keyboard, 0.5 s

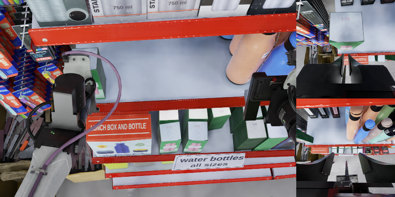R 246 579 249, -4 51 86, 100 1 4, 87. L -163 753 329, -2 56 83, 100 1 1, 14. Camera 884, 0 93 38, 100 0 0

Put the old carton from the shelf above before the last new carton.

L> w2
